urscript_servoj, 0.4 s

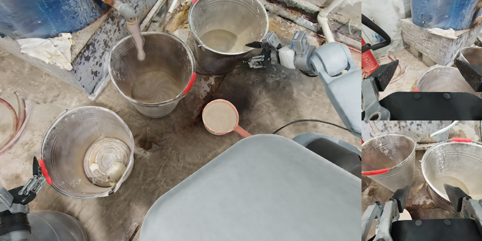R joints -106 46 71 107 35 -26 -42, 390 -451 376, 75 31 -58, 37 -93 -1, 67. L joints 99 -63 -73 -134 -38 36 26, 420 338 524, 93 -25 -29, -25 -97 1, 101. Camera 102 27 1200, 24 -16 -96, -57 -82 0
servoj([-1.8553, 0.8078, 1.2467, 1.8746, 0.6040, -0.4518, -0.7366]) # right
rq_move(86) # right
servoj([1.7249, -1.1019, -1.2686, -2.3302, -0.6664, 0.6259, 0.4534]) # left
rq_move(0) # left

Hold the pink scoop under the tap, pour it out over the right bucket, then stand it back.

servoj([-2.1029, 1.0387, 1.2951, 1.9726, 0.5504, -0.2271, -0.7542]) # right
rq_move(91) # right
